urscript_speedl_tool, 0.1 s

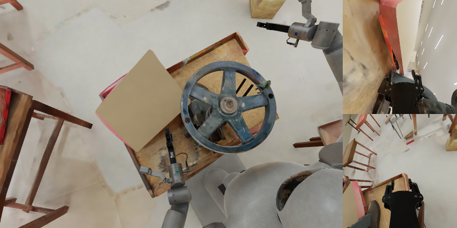R 413 828 566, -48 64 60, 87 42 25, 50. L -7 929 93, -17 25 95, -17 -96 22, 70. Camera 1014, 0 98 20, 100 0 0

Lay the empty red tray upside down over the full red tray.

speedl(in_tool([0.000, 0.000, 0.000, 0.00, 0.00, 0.00]), a=5) # right
rq_move(74) # right
speedl(in_tool([0.012, 0.001, -0.008, 0.04, -0.01, 0.03]), a=5) # left
rq_move(1) # left
